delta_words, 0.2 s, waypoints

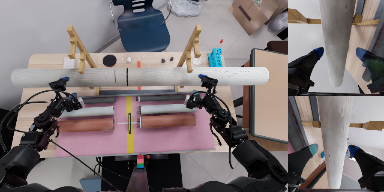R 261 651 256, -20 41 89, -1 -91 42, 91. L -321 656 240, 15 41 90, 1 91 -42, 91. Camera 833, 2 96 29, 100 -2 0

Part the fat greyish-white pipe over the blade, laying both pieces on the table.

R right 2 away 9 tipaway 1 open 1 L left 2 up 2 away 9 tipaway 1 open 1
